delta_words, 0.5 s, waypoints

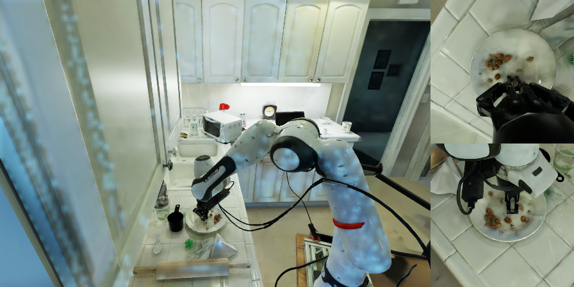R -55 776 806, 0 100 0, -65 0 -76, 18. Camera 792, 0 41 91, 100 0 0

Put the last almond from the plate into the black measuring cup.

R left 2 up 2 tipaway 0 close 17
